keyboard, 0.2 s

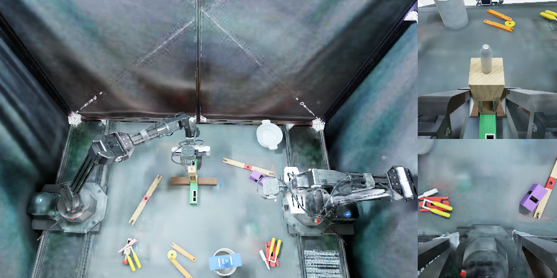R 294 978 251, -14 99 0, -2 -1 100, 61. L -29 1102 379, 3 66 -75, -100 5 0, 27. Camera 1228, 3 90 43, 100 -3 0

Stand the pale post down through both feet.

L> d4 r2 j2 x27
